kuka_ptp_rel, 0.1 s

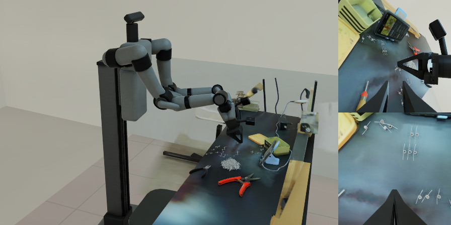R joints -10 -19 2 -89 -16 79 -11, 619 -82 47, 42 18 -89, 7 -98 -17, 0. L joints 2 6 7 -103 35 60 -36, 587 66 101, 54 -81 -25, -38 -49 78, 17. Torso joints 708. Base. Camera 797 -1803 816, -28 90 -34, 95 30 0

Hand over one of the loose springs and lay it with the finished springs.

R: PTP_REL {A1 0.04, A2 1.97, A3 0.33, A4 -1.28, A5 2.31, A6 0.00, A7 -3.91}
L: GRIP(17.9)
